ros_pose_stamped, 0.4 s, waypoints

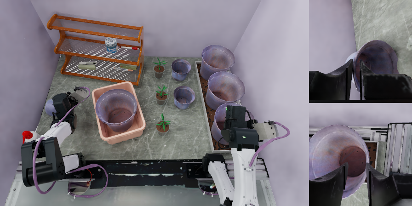R 110 -424 218, 25 -79 -55, -96 -14 -25, 34. L 328 434 109, 85 35 -39, -12 -60 -79, 12. Camera -179 -3 950, 51 -4 -86, -1 -100 4
right_pose: {position: {x: 0.1102, y: -0.4237, z: 0.2184}, orientation: {x: 0.626, y: -0.620, z: 0.420, w: 0.219}}
right_gripper: {position: 0.0336}
left_pose: {position: {x: 0.3278, y: 0.4340, z: 0.1093}, orientation: {x: -0.791, y: 0.264, z: -0.419, w: 0.359}}
left_gripper: {position: 0.0120}

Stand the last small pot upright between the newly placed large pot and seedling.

right_pose: {position: {x: 0.0925, y: -0.4216, z: 0.2247}, orientation: {x: 0.631, y: -0.619, z: 0.393, w: 0.255}}
right_gripper: {position: 0.0338}
left_pose: {position: {x: 0.3265, y: 0.4373, z: 0.1091}, orientation: {x: -0.788, y: 0.266, z: -0.419, w: 0.364}}
left_gripper: {position: 0.0000}
